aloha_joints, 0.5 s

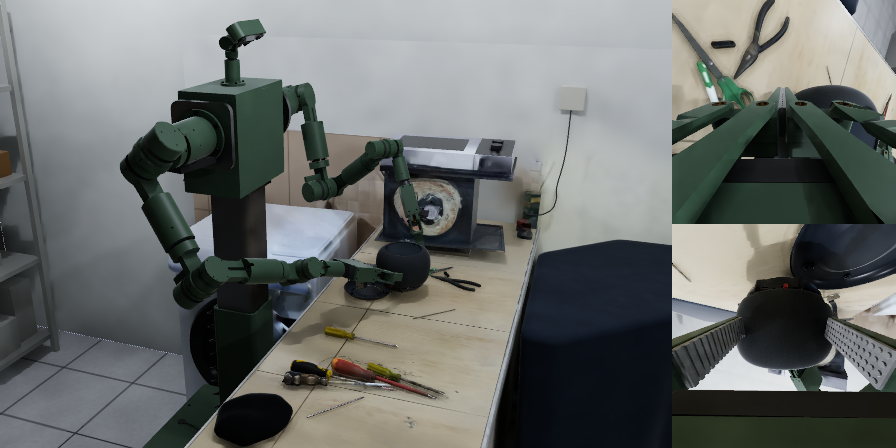R joints 133 -74 2 78 18 -2 29, 459 56 91, 35 87 -35, -93 38 0, 85. L joints -105 -100 117 -109 -4 98 -51, 521 209 103, 37 -33 -87, 27 -86 44, 0. Camera 951 -1736 920, -32 88 -34, 94 35 0
[-1.838, -1.753, 2.045, -1.898, -0.078, 1.715, -0.884, 0.00, 2.314, -1.297, 0.038, 1.359, 0.310, -0.036, 0.501, 1.00]

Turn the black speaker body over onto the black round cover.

[-1.757, -1.770, 2.111, -2.000, -0.023, 1.753, -0.913, 0.00, 2.221, -1.255, 0.096, 1.461, 0.246, -0.089, 0.473, 1.00]
